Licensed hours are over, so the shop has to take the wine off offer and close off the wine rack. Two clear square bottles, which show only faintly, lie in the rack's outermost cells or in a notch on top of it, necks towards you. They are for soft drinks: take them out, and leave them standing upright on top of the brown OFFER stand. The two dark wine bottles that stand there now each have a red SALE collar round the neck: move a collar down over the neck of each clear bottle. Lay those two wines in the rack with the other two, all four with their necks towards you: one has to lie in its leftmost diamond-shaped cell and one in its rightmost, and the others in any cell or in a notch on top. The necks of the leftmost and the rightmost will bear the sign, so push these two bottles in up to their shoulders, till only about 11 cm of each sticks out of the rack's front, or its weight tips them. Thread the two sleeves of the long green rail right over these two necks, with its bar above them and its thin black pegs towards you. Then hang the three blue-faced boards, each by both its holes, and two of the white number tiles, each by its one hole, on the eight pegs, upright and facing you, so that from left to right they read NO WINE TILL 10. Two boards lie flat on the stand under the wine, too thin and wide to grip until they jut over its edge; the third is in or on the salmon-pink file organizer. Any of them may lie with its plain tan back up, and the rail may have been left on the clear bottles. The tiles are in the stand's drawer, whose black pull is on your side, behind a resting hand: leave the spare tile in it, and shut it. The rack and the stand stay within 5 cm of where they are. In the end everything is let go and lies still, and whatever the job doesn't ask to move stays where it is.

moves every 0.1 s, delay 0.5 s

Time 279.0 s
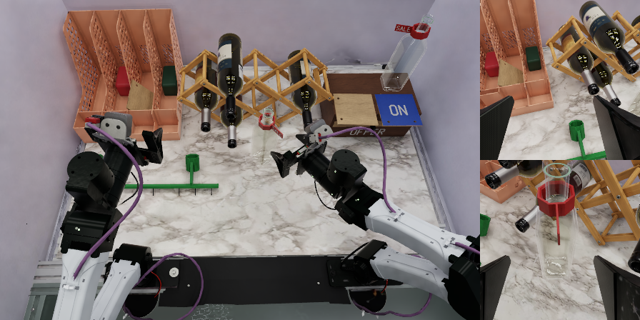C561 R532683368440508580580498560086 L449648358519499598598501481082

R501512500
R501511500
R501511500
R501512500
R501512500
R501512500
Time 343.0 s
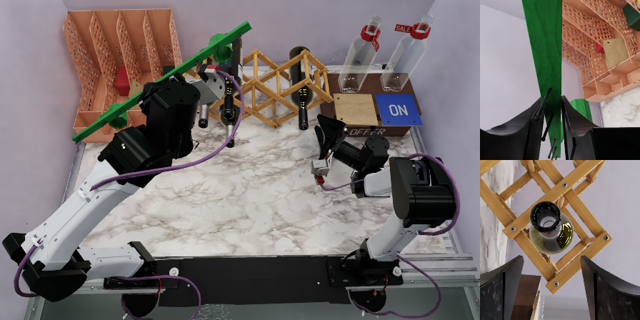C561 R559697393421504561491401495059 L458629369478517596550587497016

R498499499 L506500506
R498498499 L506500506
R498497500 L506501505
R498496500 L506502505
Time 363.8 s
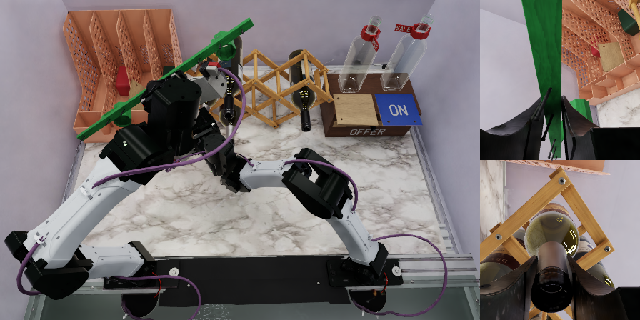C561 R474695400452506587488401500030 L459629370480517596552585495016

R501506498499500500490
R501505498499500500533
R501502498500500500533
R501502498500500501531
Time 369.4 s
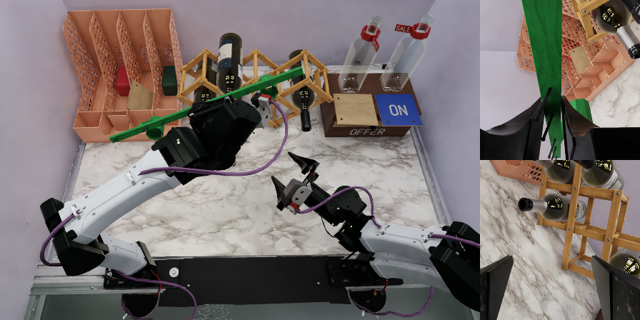C561 R536688356426490566556436553080 L486649368492536593530590468016

R536496485469488520500 L529530504488507510490
R521495484476488517500 L510515512493504507490
R512495485481489515500 L501502517496502504490
R502496486487490511500 L497499516498501504490
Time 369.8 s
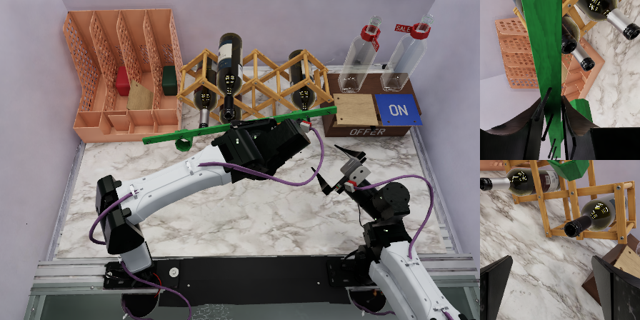C561 R565688360436497577572463558084 L507664366495551586512586450016

R498497489491492508500 L499502511498502503490
R496498491495494505500 L502505505498502504490
R496498493497495503500 L504505501498503503490
R498497495498497502500 L504505501499502503490
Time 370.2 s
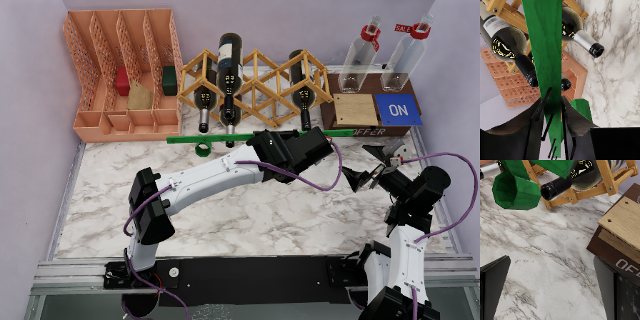C561 R579687360435505576575490565086 L515672368497558581504581442016

R499497496498498501500 L503503501499501503490
R499496496 L503503501
R499496497 L503503501
R499495497 L501503501
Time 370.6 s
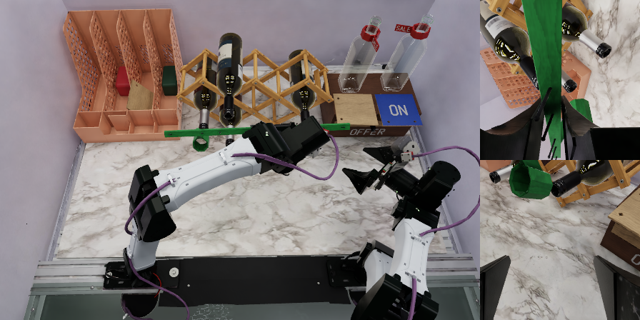C561 R578687358431506572572498569086 L514672370496559580503581441016

R499496497 L500502500
R500496497 L500502500
R500496498 L500502500
R500496498 L500502500
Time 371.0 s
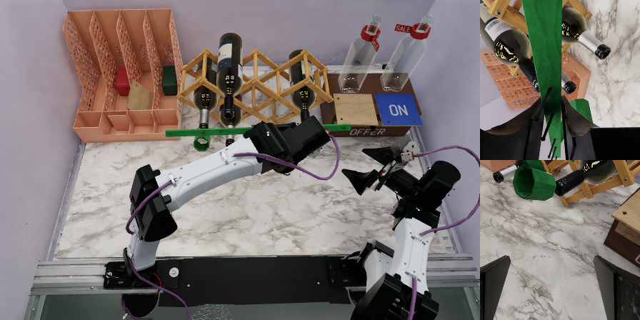C561 R578687358431506572572499569086 L515672371496559580503580441016

R500495497 L500502500
R499495497 L500502500
R499495497 L500502500
R500495498 L500502500
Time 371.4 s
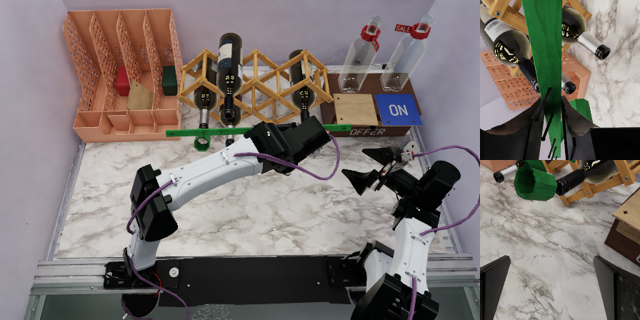C561 R578687357431507572572500569086 L515672371496559580503580441016

R500495498
R500495498
R500495497
R499495497
R499495497
R500495498
R500496498
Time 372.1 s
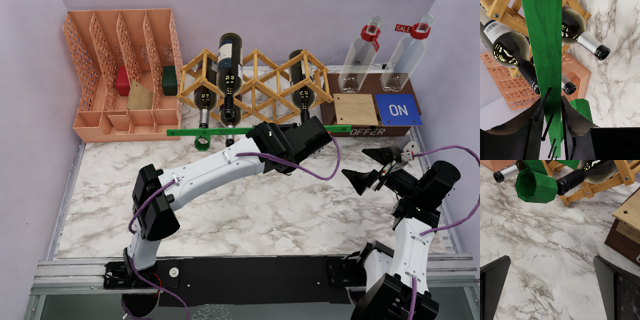C561 R578687357431507572572500569086 L515673371496560580502580440016

R500496498
R499495497
R500495497
R500495497 L495497501501501499490
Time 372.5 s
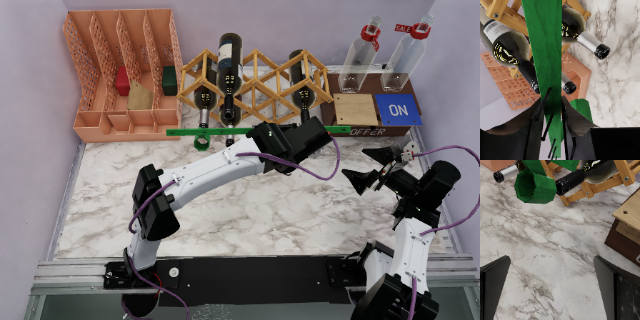C561 R578687357431507572572500569086 L515673371495560580501580440016

R500496498 L491494502
R500495498 L491495506502501498490
R500495498 L490494511502501497490
R499495497 L495495515503500496490
R499495497 L500496517503499496490
R499495497 L503496515502500496490
R500496498 L503498513502500497490
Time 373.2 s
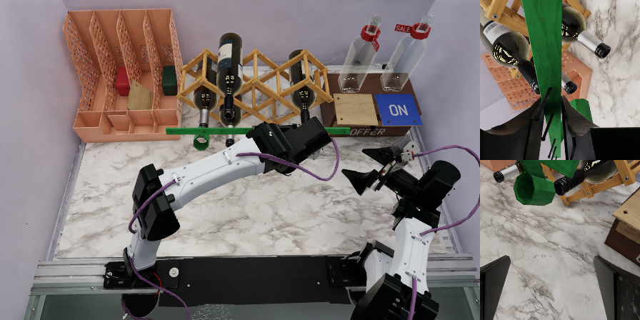C561 R578687357431507572572500569086 L514674372494560580498580440016

R500496498 L505499511501501497490
R500496498 L506501510501501496490
R499497497 L507501507500501496490
R499497497 L506500506500500496490
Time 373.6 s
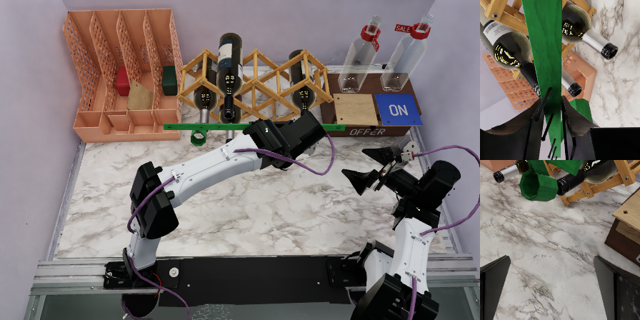C561 R578687357431507572572500569086 L513674375494559580498580441016

R500497498 L505500505500500496490
R500498498 L504500504500500497490
R500498498 L502501503
R499497497 L502501503
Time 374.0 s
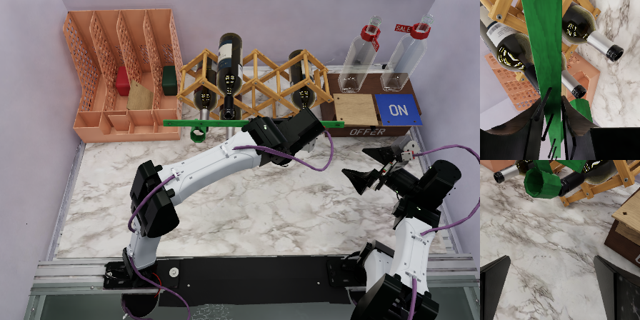C561 R578687357431507572572500570086 L513674377494559581498581441016

R500497497 L502501503
R500497498 L502501503
R500498498 L502501503
R499497498 L502501503
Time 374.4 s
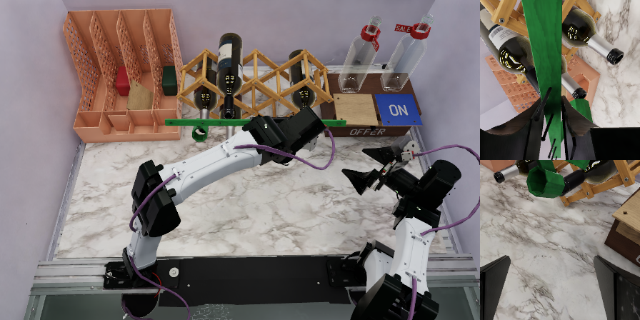C561 R578687357431507572572500569086 L514673378495559580499581441016

R499497498 L503500503
R499497498 L503500502
R499497498 L503500501
R499497498 L502500501
R499497498 L502499501
R500497498 L502499501
R499497498
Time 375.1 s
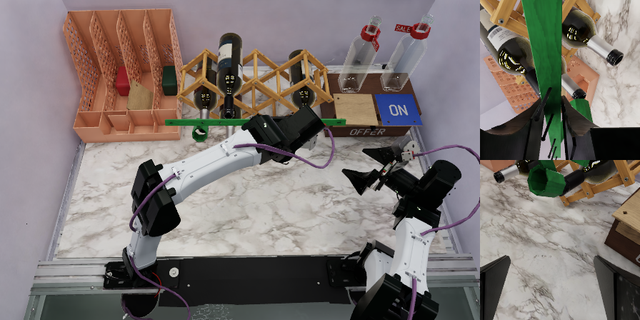C561 R578687357431507572572500569086 L514674378495559580500580440016

R499497498
R500498498
R500498498
R500498498
R500498498
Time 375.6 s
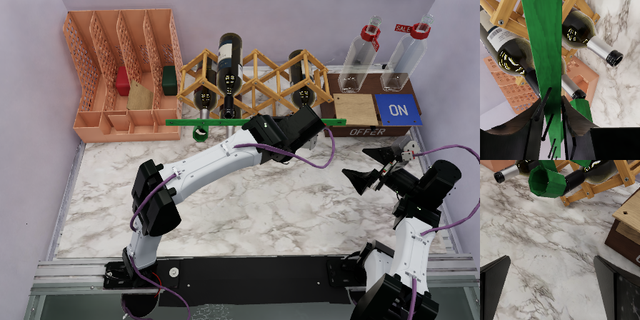C561 R578686357430507572572500570086 L514674378495560580500580440016

R500498498
R500498499
R500498499
R500498499 L500504500501499500490
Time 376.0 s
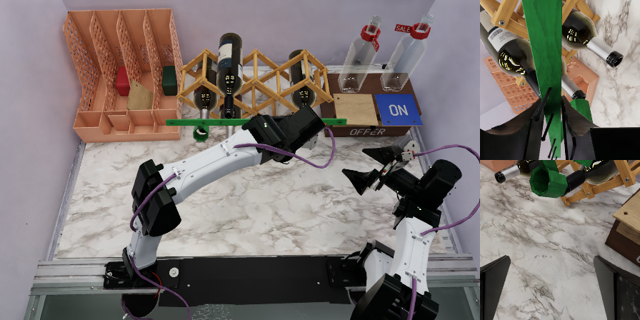C561 R578686357430507571572500570086 L514674378496559580500581441016

R500498499 L499507500
R500498499 L499510500
R500498499 L498514500
R500498498 L496514497505499502490
R500498498 L496512494509499502490
L496508492513499501490
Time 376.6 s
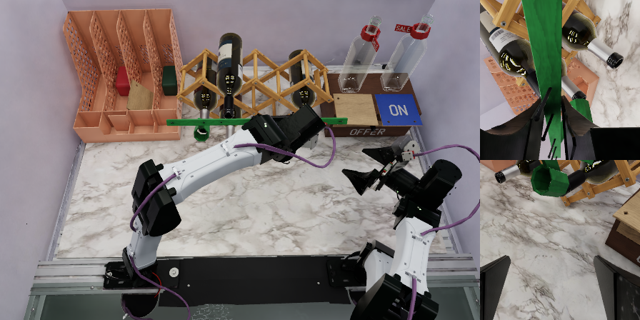C561 R578686357430507571572500570086 L515673379497559581502581442016

L497505488514500499490
L497505487514499499490
L496505487514499499490
L497504489511500499490
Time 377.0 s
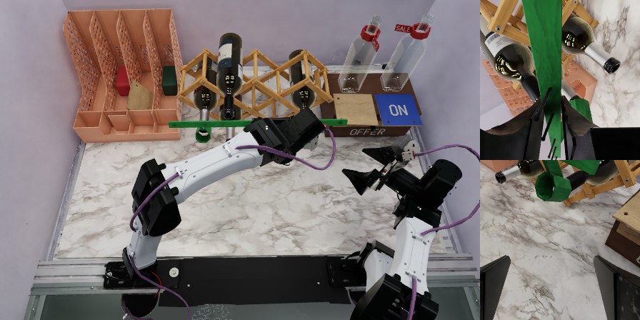C561 R578686357430507571571500570086 L515677379495555583500583445016

L497502491507500499490
L497501492504501499490
L497500493
L497500493
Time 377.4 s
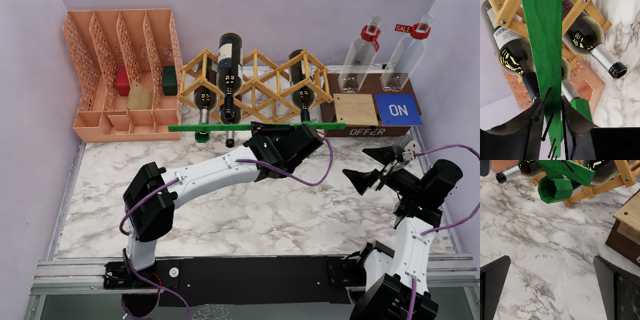C561 R578686357430507571571500570086 L515679377494541591500591459016

L497500493
L496500493
L496500493
L496500493
